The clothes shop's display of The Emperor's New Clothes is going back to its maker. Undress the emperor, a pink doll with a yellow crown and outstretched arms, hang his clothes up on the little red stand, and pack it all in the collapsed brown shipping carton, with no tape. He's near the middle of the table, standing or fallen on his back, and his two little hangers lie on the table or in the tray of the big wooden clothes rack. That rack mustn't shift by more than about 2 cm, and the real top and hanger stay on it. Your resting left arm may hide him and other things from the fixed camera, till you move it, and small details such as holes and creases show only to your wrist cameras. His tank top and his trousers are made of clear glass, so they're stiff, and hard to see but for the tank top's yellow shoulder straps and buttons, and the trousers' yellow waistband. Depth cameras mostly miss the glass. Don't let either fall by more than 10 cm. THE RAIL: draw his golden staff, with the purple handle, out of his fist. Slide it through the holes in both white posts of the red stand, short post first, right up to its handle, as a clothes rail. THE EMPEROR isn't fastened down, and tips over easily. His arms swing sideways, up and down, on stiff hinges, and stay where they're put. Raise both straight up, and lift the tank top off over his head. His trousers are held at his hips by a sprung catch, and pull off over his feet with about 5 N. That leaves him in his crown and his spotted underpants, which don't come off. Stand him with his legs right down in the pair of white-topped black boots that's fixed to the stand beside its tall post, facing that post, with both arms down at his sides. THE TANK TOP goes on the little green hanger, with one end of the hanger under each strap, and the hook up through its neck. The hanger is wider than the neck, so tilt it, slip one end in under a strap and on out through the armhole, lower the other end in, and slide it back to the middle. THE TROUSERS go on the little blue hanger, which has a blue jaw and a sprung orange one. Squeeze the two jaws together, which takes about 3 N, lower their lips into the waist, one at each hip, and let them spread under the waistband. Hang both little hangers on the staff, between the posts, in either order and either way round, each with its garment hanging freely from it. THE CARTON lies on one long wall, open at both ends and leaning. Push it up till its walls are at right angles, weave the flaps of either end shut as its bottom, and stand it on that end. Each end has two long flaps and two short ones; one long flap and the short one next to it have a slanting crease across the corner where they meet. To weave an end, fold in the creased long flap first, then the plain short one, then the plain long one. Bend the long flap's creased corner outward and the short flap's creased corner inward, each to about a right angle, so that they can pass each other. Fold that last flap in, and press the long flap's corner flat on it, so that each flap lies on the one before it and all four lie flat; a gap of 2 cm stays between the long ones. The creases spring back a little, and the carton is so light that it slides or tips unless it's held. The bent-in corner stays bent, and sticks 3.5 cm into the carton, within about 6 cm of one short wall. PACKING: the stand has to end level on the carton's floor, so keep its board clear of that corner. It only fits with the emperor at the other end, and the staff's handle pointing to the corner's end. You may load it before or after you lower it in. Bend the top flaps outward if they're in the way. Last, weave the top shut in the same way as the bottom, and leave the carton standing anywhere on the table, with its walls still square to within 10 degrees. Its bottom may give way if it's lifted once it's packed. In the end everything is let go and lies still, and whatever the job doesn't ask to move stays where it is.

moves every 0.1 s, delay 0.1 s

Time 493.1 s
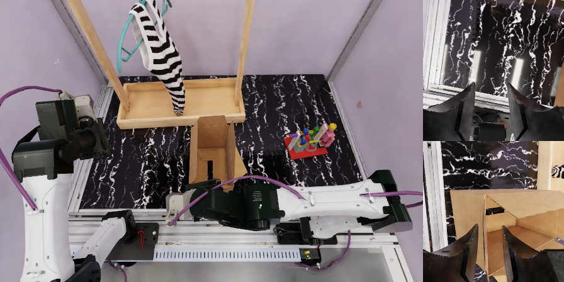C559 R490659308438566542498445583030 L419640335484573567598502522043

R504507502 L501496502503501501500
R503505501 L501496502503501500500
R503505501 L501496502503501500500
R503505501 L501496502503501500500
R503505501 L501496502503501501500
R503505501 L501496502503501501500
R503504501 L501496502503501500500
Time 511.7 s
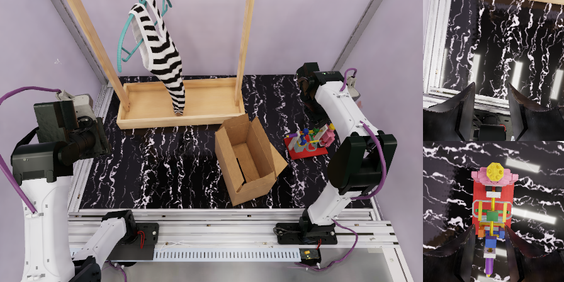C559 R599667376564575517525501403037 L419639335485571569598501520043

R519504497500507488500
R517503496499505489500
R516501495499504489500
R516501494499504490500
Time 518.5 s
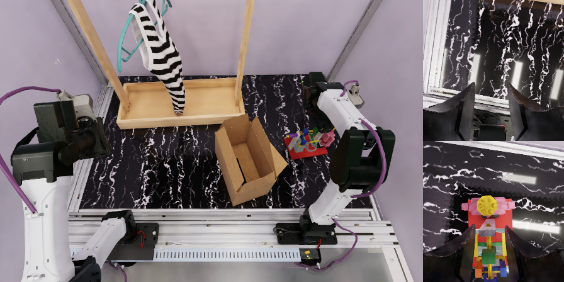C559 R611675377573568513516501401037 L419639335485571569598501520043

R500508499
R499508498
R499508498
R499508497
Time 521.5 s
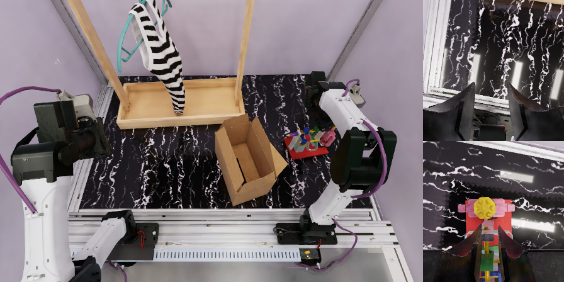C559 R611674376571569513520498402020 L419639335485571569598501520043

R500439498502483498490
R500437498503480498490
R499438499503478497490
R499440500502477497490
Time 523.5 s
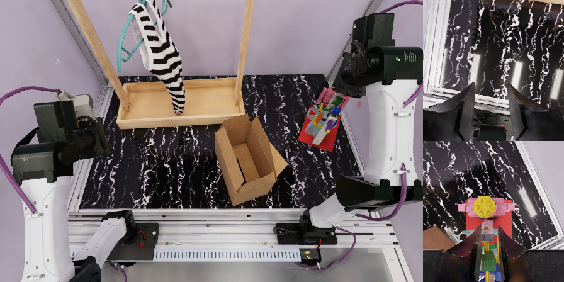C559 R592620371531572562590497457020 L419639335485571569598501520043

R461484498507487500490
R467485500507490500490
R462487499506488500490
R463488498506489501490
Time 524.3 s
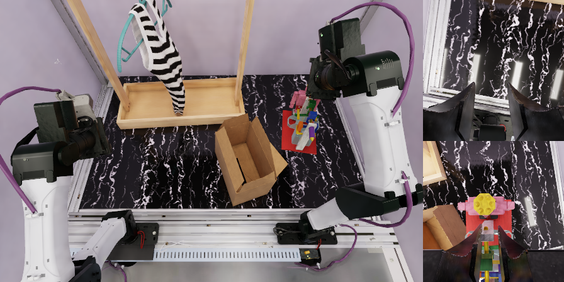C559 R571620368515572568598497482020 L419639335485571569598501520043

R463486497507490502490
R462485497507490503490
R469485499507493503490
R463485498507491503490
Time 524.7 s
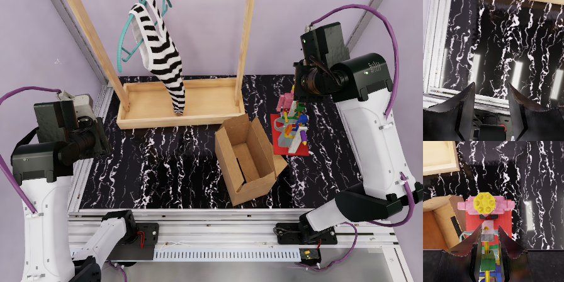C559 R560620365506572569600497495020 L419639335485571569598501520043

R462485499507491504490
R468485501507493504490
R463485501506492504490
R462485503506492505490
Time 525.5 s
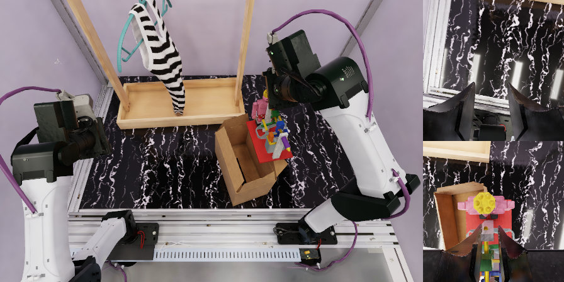C559 R541620360490572568598496518020 L419639335485571569598501520043

R473484505506496506490
R475485504506496505490
R478487503505497505490
R479486504505497505490
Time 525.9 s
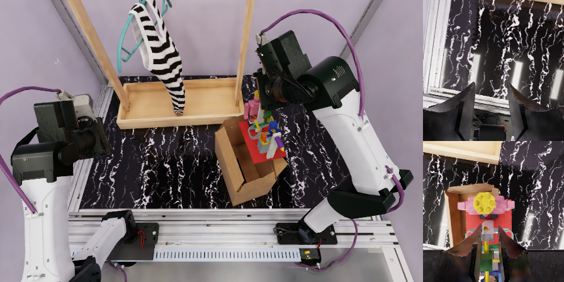C559 R535619360486572568597496523020 L419639335485571569598501520043

R482486504505498505490
R481486504505498505490
R481487503505497505490
R482487503505497505490
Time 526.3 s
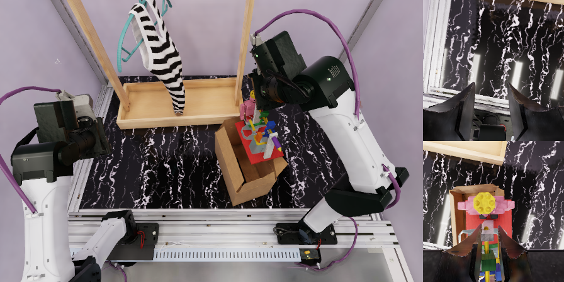C559 R532619359484572568597497526020 L419639335485571569598501520043

R485487504505498505490
R486486505505499506490
R487487505505499506490
R487486505505499506490
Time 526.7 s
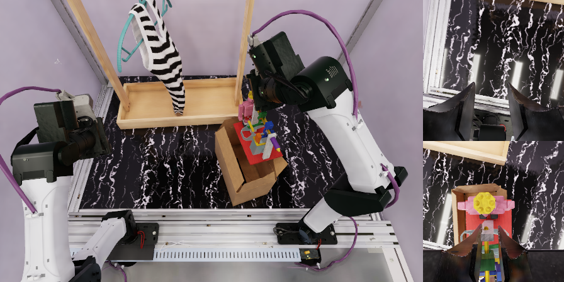C559 R531619359484572568596496527020 L419639335485571569598501520043

R487487505505499506490
R487487505505499506490
R487486505505499506490
R487486505505499506490
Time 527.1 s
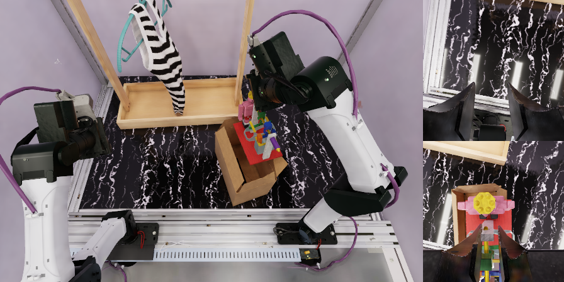C559 R531619359484572568596496527020 L419639335485571569598501520043

R487486505505499506490
R487486505505499506490
R487486505505499506490
R488488505505500505490
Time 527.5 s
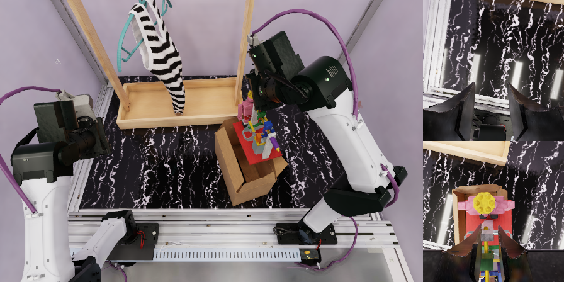C559 R531619359483571568596497527020 L419639335485571569598501520043

R491491504504500504490
R494494504503501503490
R497496505502501502490
R497496505502501502490
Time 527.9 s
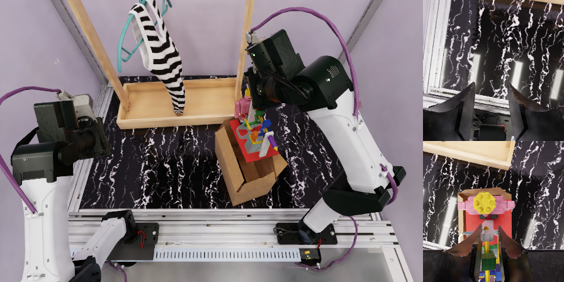C559 R529617359481570569596498529020 L419639335485571569598501520043

R497496504502501502490
R498496504502501502490
R498496504502501502490
R498496504502501502490
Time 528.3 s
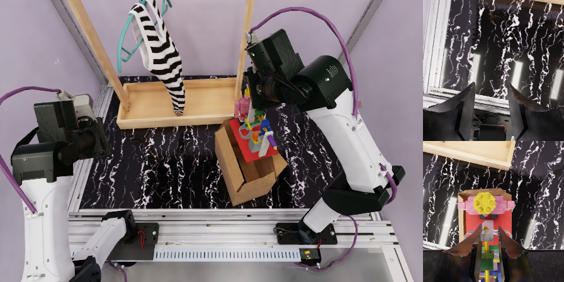C559 R529617359481570569596498529020 L419639335485571569598501520043

R498496504502501502490
R498496504502501502490
R498496503502501502490
R499497503
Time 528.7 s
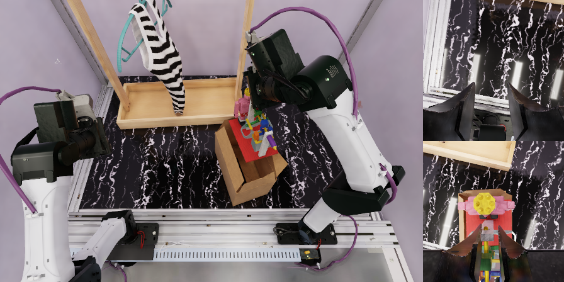C559 R528617360480569569596499529020 L419639335485571569598501520043

R499498502
R500499502
hold
hold
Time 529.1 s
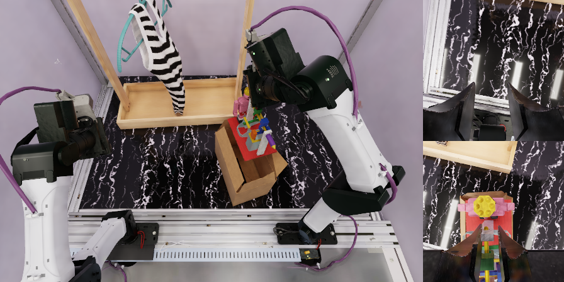C559 R528616360479568570596499529020 L419639335485571569598501520043

hold
hold
hold
hold
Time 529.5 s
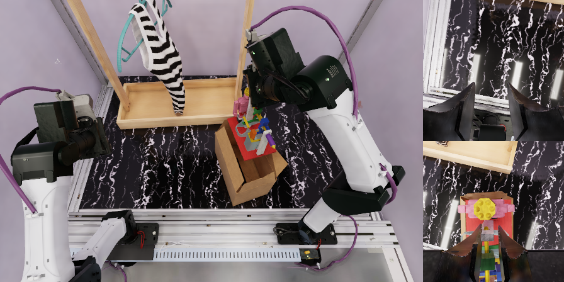C559 R528616360479568570596500529020 L419639335485571569598501520043

hold
hold
hold
hold
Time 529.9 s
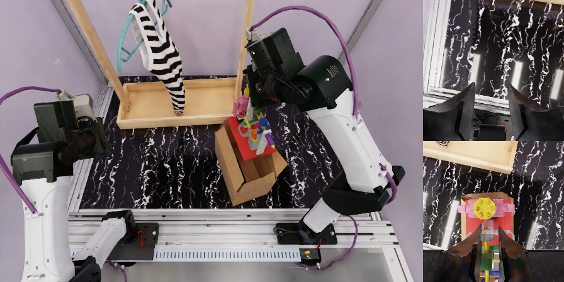C559 R528616360479568570596500528020 L419639335485571569598501520043

hold
hold
hold
hold
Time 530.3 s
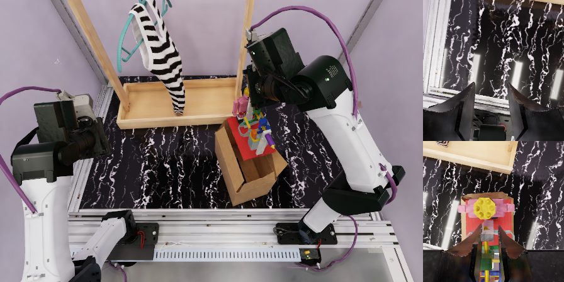C559 R528616360479568570596500528020 L419639335485571569598501520043

hold
hold
hold
hold
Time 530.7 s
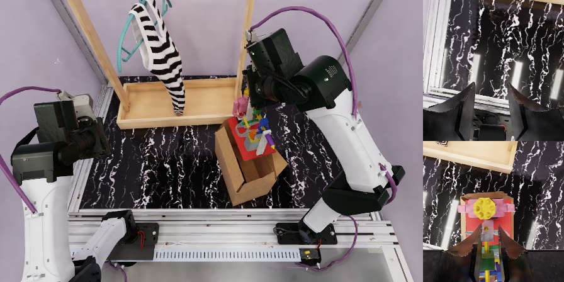C559 R528616360480568570596500528020 L419639335485571569598501520043

hold
hold
hold
hold
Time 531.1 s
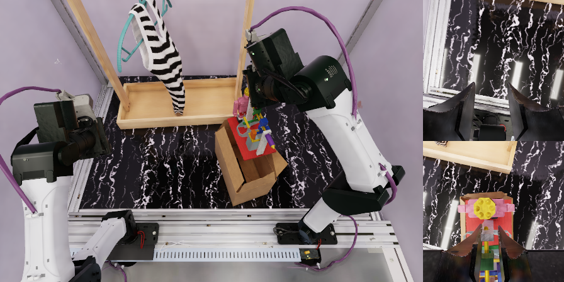C559 R528616361480568570596500528020 L419639335485571569598501520043

hold
hold
hold
hold
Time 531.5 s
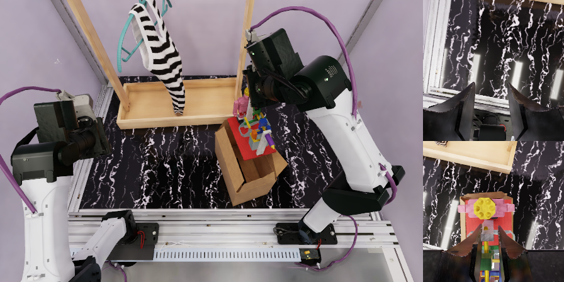C559 R528616361480568570596500528020 L419639335485571569598501520043

hold
hold
hold
hold
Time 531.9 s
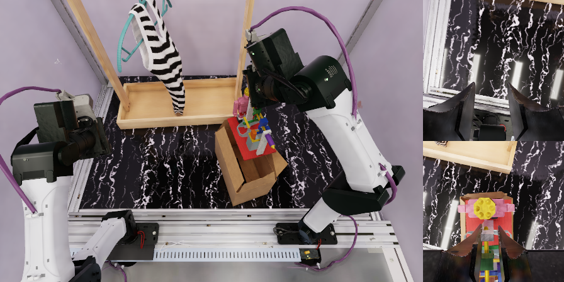C559 R528616361480568570596500528020 L419639335485571569598501520043

hold
hold
hold
hold
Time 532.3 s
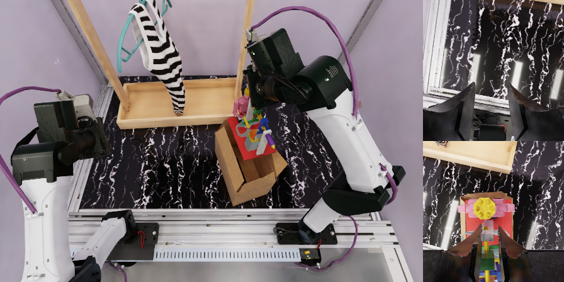C559 R528616360480568571596500528020 L419639335485571569598501520043

hold
hold
hold
hold
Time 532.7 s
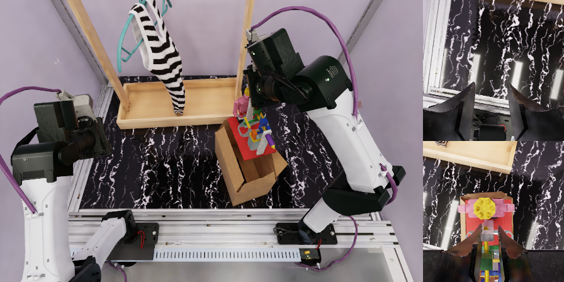C559 R528616360480568571596500528020 L419639335485571569598501520043

hold
hold
hold
hold
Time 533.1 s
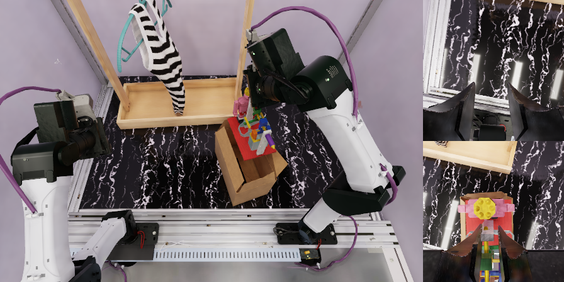C559 R528616360480568571596500528020 L419639335485571569598501520043

hold
hold
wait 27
R500505500
R499509501499500500490
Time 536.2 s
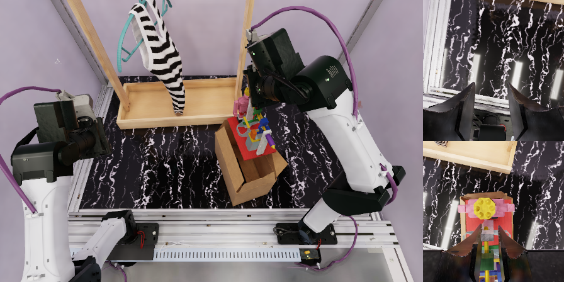C559 R528616360480568570596500528020 L419639335485571569598501520043

R499514501499500499490
R497512503
R496512504501500501490
R496511505
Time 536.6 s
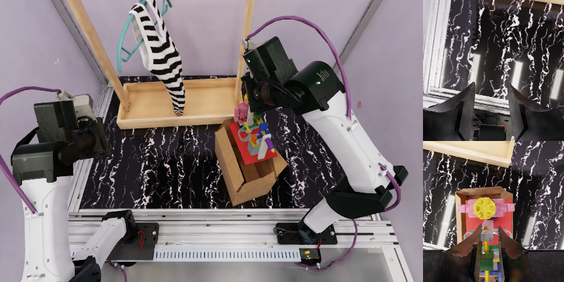C559 R528622360482571568596497528020 L419639335485571569598501520043

R495511504501500502490
R494512504502500503490
R493513503502500503490
R493514502502500503490
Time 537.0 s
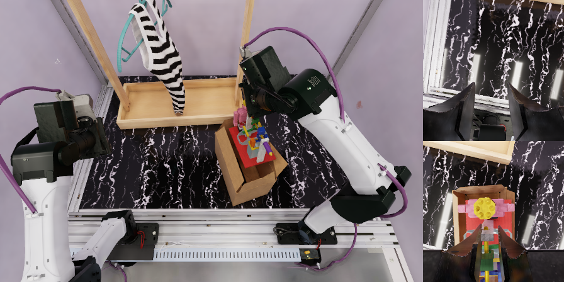C559 R528629360483572567596496528020 L419639335485571569598501520043

R492514502503500504490
R492514502503501504490
R492516502503500503490
R491516502503500503490
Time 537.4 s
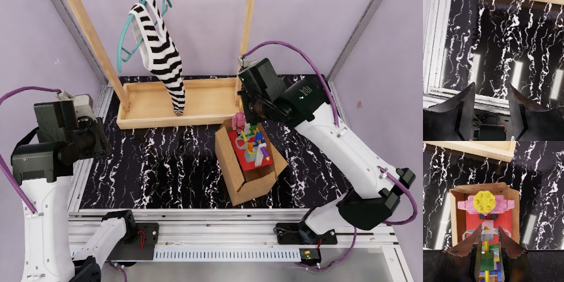C559 R528635360483572567596497528020 L419639335485571569598501520043

R491518503503500503490
R492519504503501503490
R493521504503501503490
R493523505504501503490
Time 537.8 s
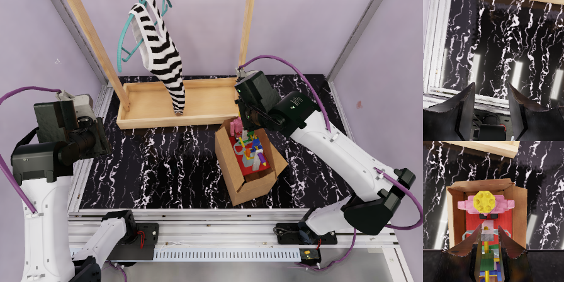C559 R527644360483573566596497528020 L419639335485571569598501520043

R493523505504501503490
R493520506504501503490
R493513507504501504490
R493509507505501504490
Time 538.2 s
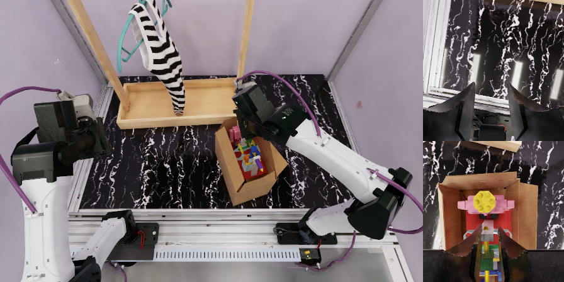C559 R526654360484574566596496528020 L419639335485571569598501520043

R494506505504501504490
R494504504504501503490
R495503504503501503490
R495503504503501503490
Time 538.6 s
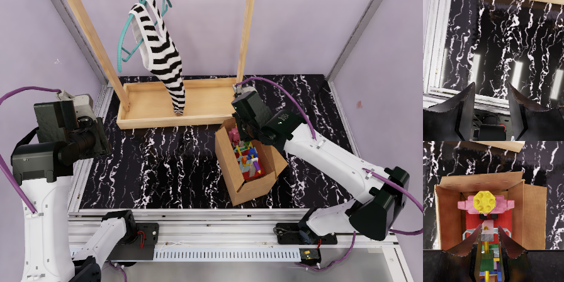C559 R526658361483572567596497528020 L419639335485571569598501520043

R496502503503501502490
R497502502503501502490
R497502502503501502490
R497501502502501502490
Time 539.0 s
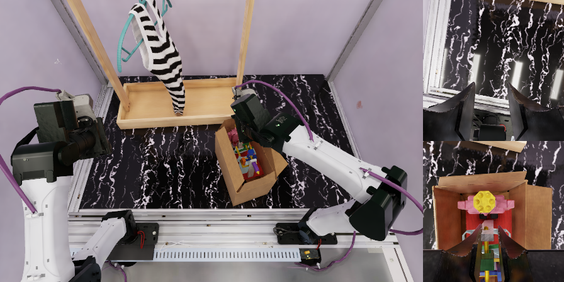C559 R525661361482572567596497528020 L419639335485571569598501520043

R497499502
R496496502
R497496502
R497497502
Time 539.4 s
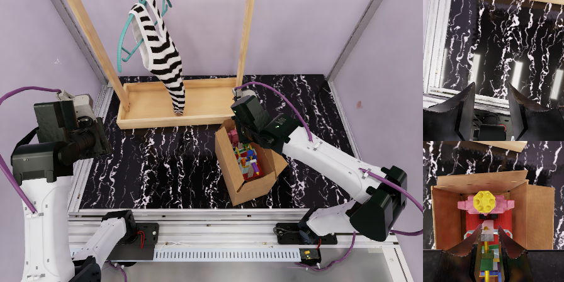C559 R525662361482572567596498528020 L419639335485571569598501520043

R497497502
R497497502
R497497501
R497497501
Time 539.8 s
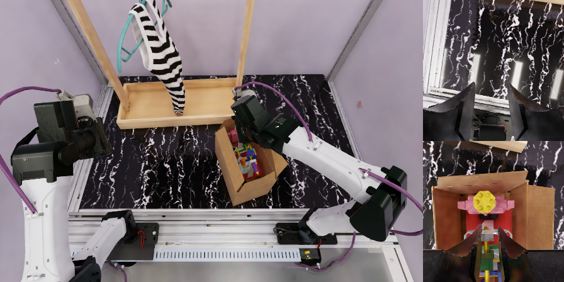C559 R525662361482572567596498528020 L419639335485571569598501520043

R498497501
R498497501
R498497501
R498497501
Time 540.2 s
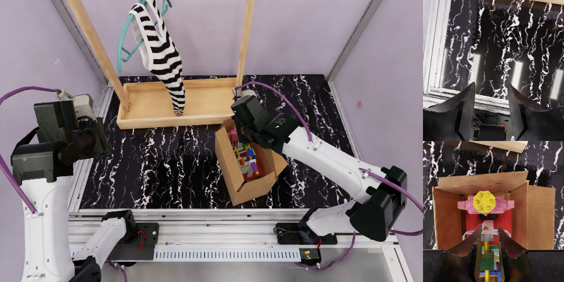C559 R525661361482571568596498528020 L419639335485571569598501520043

R498497501
R498497501
R498498501
R499498501
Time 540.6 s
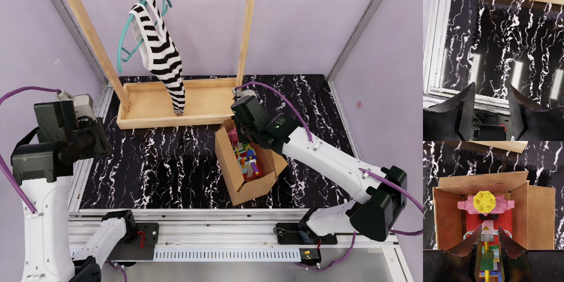C559 R525661361482571568596498527020 L419639335485571569598501520043

R499498502
R500498501
hold
hold
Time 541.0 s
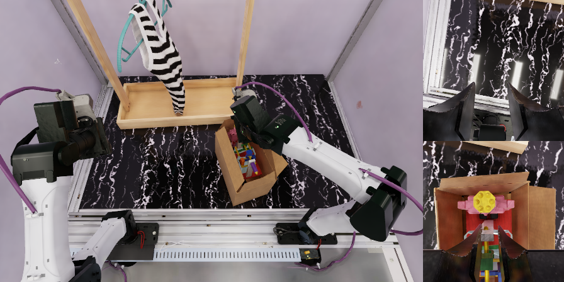C559 R525661361482571568596498527020 L419639335485571569598501520043

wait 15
R499502501
R499505502
R499508503501500501490
R499512503
R500518502
R502522500
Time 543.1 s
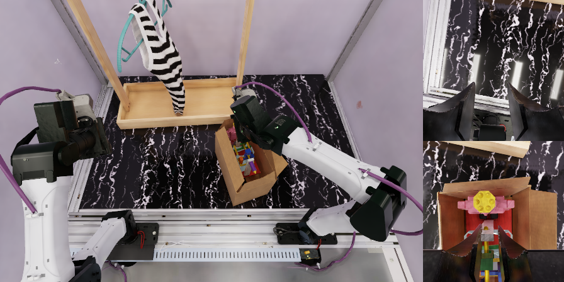C559 R524661362481569569596500527020 L419639335485571569598501520043

R502523499
R502522499
R501518500
R501516500
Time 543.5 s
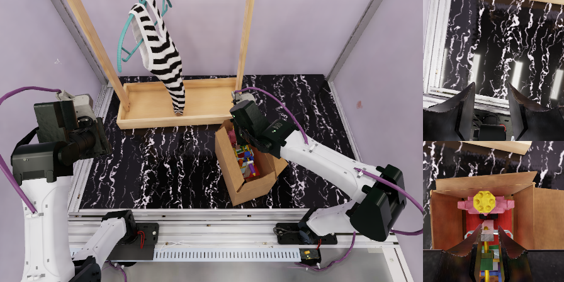C559 R524665362481570569596499527020 L419639335485571569598501520043

R501516500
R502518499
R503518498
R503517499
